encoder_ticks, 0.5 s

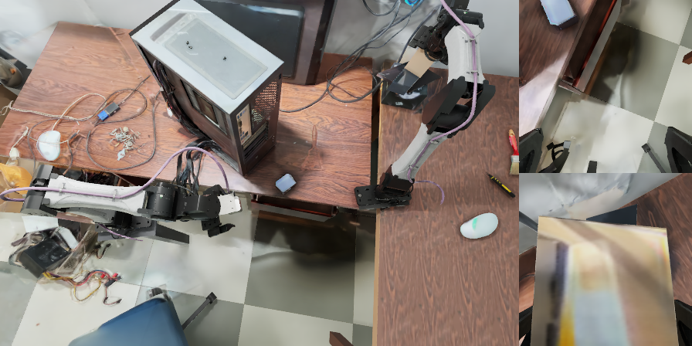R joints -18 112 112 -60 15 22, 445 -667 237, 38 -39 -84, -70 -71 1, 89. L joints -99 88 66 -35 -8 -14, -35 82 164, 5 -56 -83, -99 -13 2, 89. Camera -192 -10 959, 32 -2 -95, -10 -99 -1
1841,3319,3319,1369,2218,2302,89,927,3048,2802,1654,1959,1888,89

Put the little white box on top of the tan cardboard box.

1881,3203,3366,1230,2159,2228,90,927,3048,2802,1654,1959,1888,89
